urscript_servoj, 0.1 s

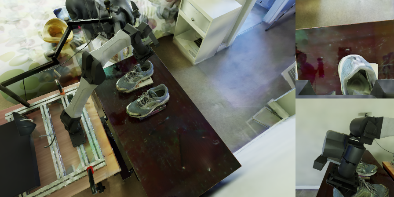R joints 21 143 143 -72 7 22, 480 181 115, 34 0 -94, -3 -100 -1, 34. Camera 234 -416 932, 20 40 -90, 90 -44 0
servoj([0.3700, 2.4877, 2.5005, -1.2619, 0.1266, 0.3812])
rq_move(137)

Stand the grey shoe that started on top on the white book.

servoj([0.3750, 2.1440, 2.2013, -1.1934, 0.1406, 0.3221])
